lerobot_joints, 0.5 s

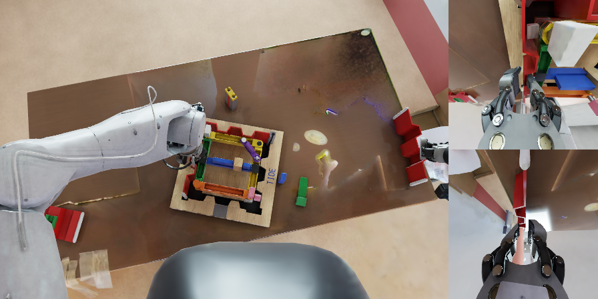R joints -30 -14 25 -73 171 9 -47, 478 -541 115, 44 5 -90, -12 99 -1, 17. L joints -11 -69 33 -80 -39 37 -47, 433 120 89, -1 0 -100, -15 -99 0, 12. Camera 190 16 1005, 28 1 -96, 4 -100 0
{"right_j1.pos": -30.4, "right_j2.pos": -13.9, "right_j3.pos": 24.9, "right_j4.pos": -73.1, "right_j5.pos": 170.6, "right_j6.pos": 9.2, "right_j7.pos": -47.0, "right_grip.pos": 14, "left_j1.pos": -11.5, "left_j2.pos": -69.0, "left_j3.pos": 32.9, "left_j4.pos": -80.4, "left_j5.pos": -39.3, "left_j6.pos": 37.3, "left_j7.pos": -47.2, "left_grip.pos": 10}

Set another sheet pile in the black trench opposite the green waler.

{"right_j1.pos": -27.2, "right_j2.pos": -26.3, "right_j3.pos": 31.5, "right_j4.pos": -59.6, "right_j5.pos": 163.8, "right_j6.pos": 12.9, "right_j7.pos": -62.9, "right_grip.pos": 15, "left_j1.pos": -11.5, "left_j2.pos": -69.0, "left_j3.pos": 32.9, "left_j4.pos": -80.4, "left_j5.pos": -39.3, "left_j6.pos": 37.3, "left_j7.pos": -47.2, "left_grip.pos": 9}
